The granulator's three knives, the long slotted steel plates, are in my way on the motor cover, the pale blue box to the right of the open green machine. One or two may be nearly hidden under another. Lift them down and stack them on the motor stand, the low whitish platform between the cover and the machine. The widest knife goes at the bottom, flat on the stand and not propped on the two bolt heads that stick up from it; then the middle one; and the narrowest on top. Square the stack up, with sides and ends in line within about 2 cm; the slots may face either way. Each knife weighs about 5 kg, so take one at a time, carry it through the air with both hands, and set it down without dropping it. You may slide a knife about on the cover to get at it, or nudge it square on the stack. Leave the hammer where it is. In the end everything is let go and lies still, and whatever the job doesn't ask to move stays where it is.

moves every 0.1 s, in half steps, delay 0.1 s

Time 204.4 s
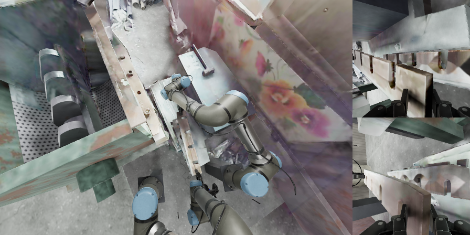C574 R526750325515559421481580557035 L554754211481566573519575437037

R489532488 L503524494498494501490
R490526490497496499490 L502520495
R491526489498496501490 L504518495
R489526488 L504520495499496503490
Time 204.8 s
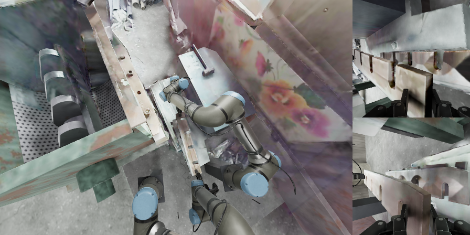C574 R524755324517559421480580556035 L555758211479566572521575437037

R488532486498494501490 L507526496
R490532487 L507524496498494501490
R490532487497494499490 L505524497
R492528486 L507522496500494500490
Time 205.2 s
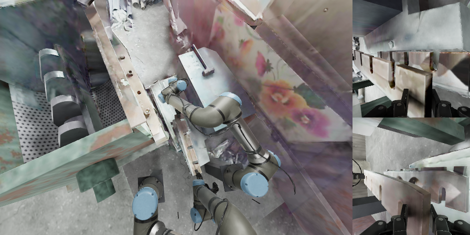C574 R522759323518559421478580555035 L557762210477567571522574437036

R491530489497494499490 L505522497
R493528488 L508520498499494503490
R494528490497494499490 L506520499
R494526490 L506522499498496501490
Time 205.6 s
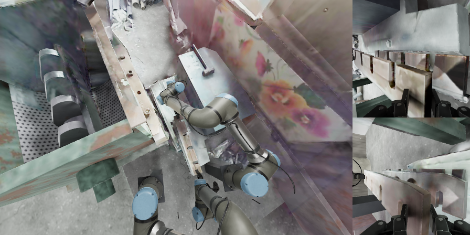C574 R520763321521558421476581554034 L558765210474567570524574437036

R494528490499496498490 L503522498500496500490
R494526490499496498490 L506522499
R494526490 L504520500498496501490
R495526491498496501490 L503520501
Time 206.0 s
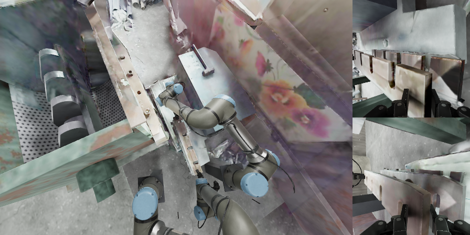C574 R519767320523558422475581553034 L560769209473567569525574438036

R495526491 L504520500499496503490
R495526491498496501490 L502522499
R498520492 L500514500
R499518494 L497514499
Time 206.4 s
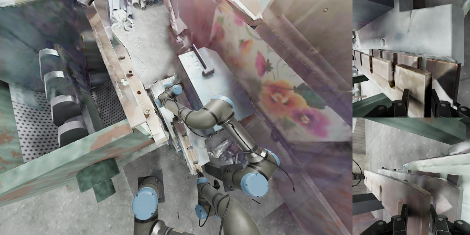C574 R518770320523558422473581552034 L561772209471567568526574438035

R499518494 L500512500500498500490
R499520494 L500514500
R498518492 L500512500
R499518494499498498490 L497514499
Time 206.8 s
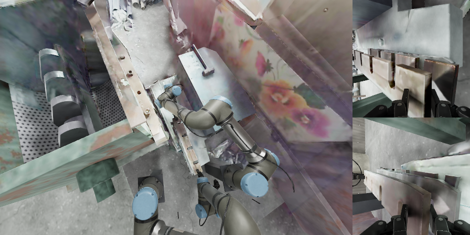C574 R517772319524558422473581552034 L561774209471567568527574438035

R499518494 L497514499
R499516494 L498510501
R502512495 L498508501
R500514496 L498508501
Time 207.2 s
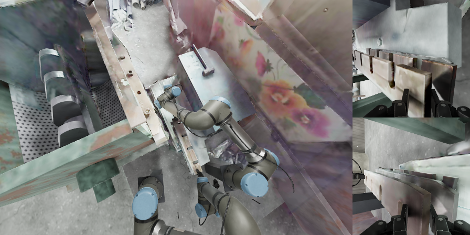C574 R517774319525558422473581552034 L561776209471567568527574438035

R501514493 L497510499
R501514493 L497510499
R501512493 L497508499498498501490
R502510495 L498506501
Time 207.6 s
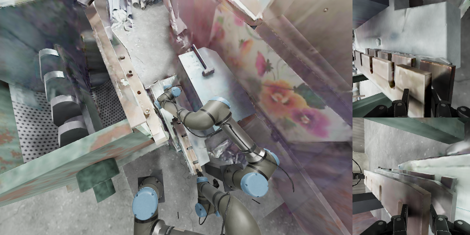C574 R517775319525558423473581552034 L561777209471567568527574438035

R502510495 L498506501
R502510495 L498506501
R502512495 L497506499
R502512495 L496508500
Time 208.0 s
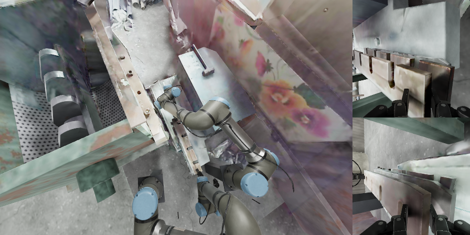C574 R517776319525558423473581552034 L562778209470568567527573438035

R502512495 L497508499
R502512495 L497508499
R501510493 L497506499
R502510495 L496504500
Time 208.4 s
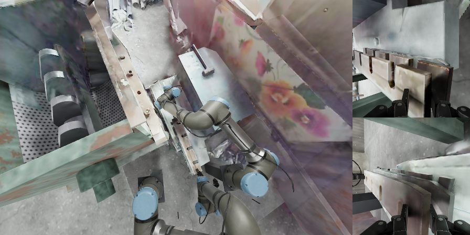C574 R517777319525558422473581552034 L562779209470568567527573438035

R503510494 L496506500
R503512494 L496506500
R503512494 L496506500
R503510494 L496504500
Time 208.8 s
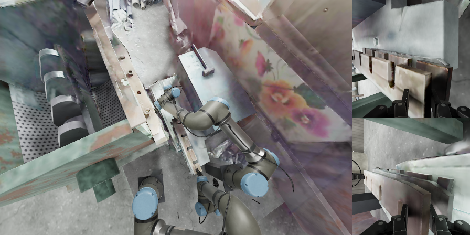C574 R517778319525558423473581552034 L562780209470568567527573438035

R503508494 L496502500
R503508494 L496502500
R503508494 L497502502
R503508494 L497502502
R503506494
R503506494
R503506494
R503510494 L496504500
R503512494 L497504499
R503514494 L496506497
R504512495 L496506497
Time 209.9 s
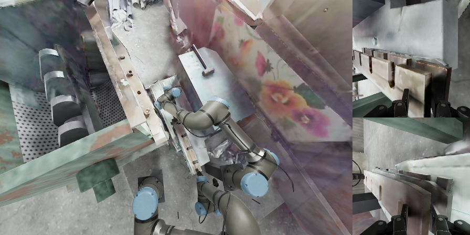C574 R517779319525558423473581552034 L562780209470568567527573438035

R504512495 L496506497
R503512496 L496506497
R503512496 L496506497
R503512496 L496506497
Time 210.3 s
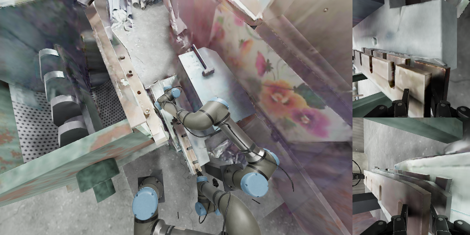C574 R517780319525558422473581552034 L562781209470568567527573438035

R503510496 L496506497498502501490
R504510495 L496506497
R503512498 L496506497
R503512498 L496506497
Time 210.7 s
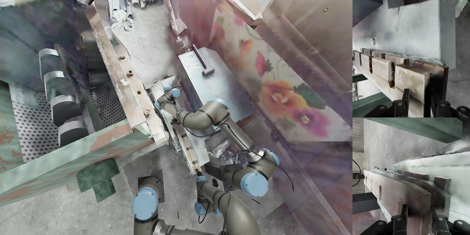C574 R517781319525558422473581552034 L562782209471568567527573437034

R505512497 L498506497
R504510495 L498504497
R503508496 L496504497
R503506496 L496502497
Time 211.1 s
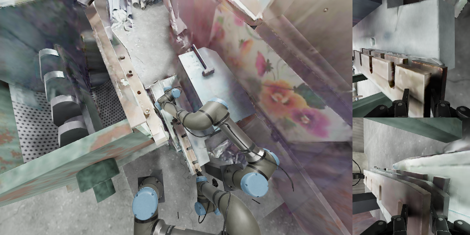C574 R517782319525558422473581552034 L562782209471568567527573437034

R503506496 L496502497
R503506496
R503506496
R501504497
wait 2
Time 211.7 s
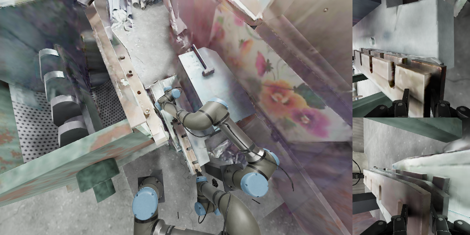C574 R517782319525558422473581552034 L561783208471568567527573437034

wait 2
L499500498
L502500495
L502500492
L506502490
L506502490
L507502492499500498468
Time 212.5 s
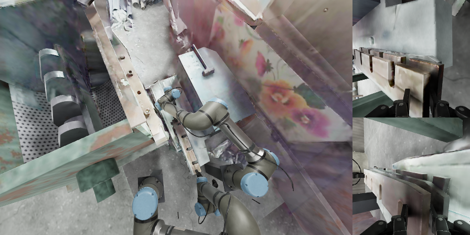C574 R518783318525557422473581551034 L561783207470568567526573437031

L500500500500500500470
L500500500500500500470
L495498512500500500471
L496498509
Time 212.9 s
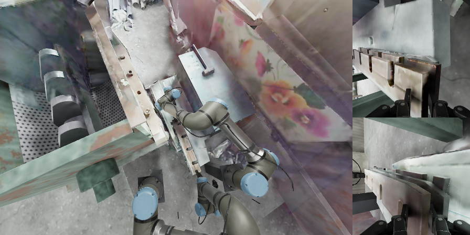C574 R517783319525558422473581552034 L562783206470568567527573437029

L497496506
R504498495 L502498492
L501496493
L505496493
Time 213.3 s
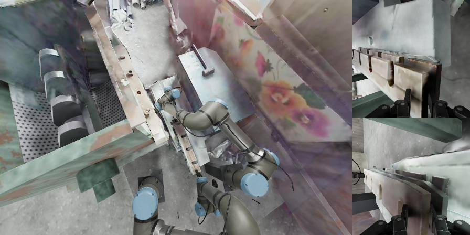C574 R517783319525558422473581552033 L561783206470569566526573437029

L501494506
L502494508
L502496508
L500496504
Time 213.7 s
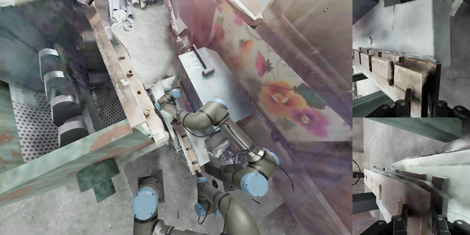C574 R517783319525558422473581552034 L561783206470569566527573437028

L500496504
L503496505
L506496506
L507496505
L507496505
L505496502
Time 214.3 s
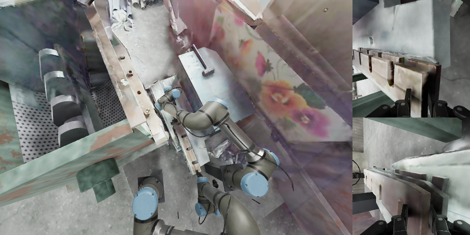C574 R517783319525558422473581552034 L562783206470569566527573437028

L506496499
L507498496
L508498493
L508498493
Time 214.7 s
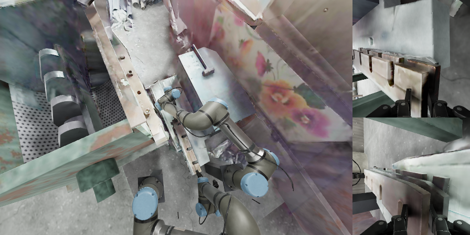C574 R518783319525558422473581552033 L563783206470568567526573437027

L505498493500500500514
L506498494500500500514
L506498494500500500515
L500500500500500500510
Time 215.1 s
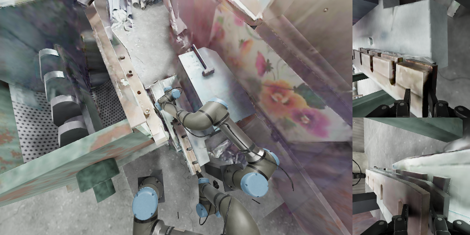C574 R518783318525558422473581552032 L563784205470568567526573437040

R498498501498500501470 L500500500
R498498501498500501470 L497504502
R500500500498500501470 L497504499
hold
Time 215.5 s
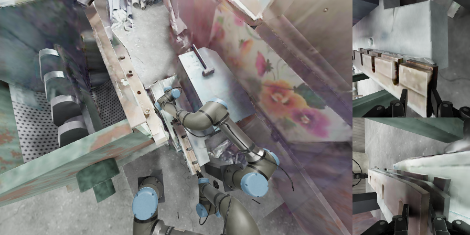C574 R517782318525557422473582551031 L563783205470568567526573437040

hold
hold
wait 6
R497500504
R497498506
